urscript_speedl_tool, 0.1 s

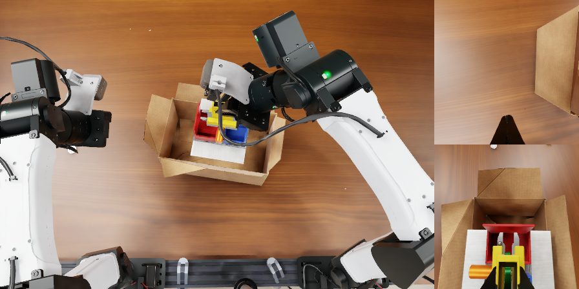R 14 617 264, -63 77 9, 16 1 99, 13. L -224 694 252, 24 92 31, 97 -20 -16, 0. Camera 896, 0 95 30, 100 0 0

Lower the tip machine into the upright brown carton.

speedl(in_tool([-0.022, 0.013, 0.055, -0.07, 0.03, -0.04]), a=5) # right
rq_move(255) # right
speedl(in_tool([0.000, 0.000, 0.000, 0.00, 0.00, 0.00]), a=5) # left
rq_move(255) # left
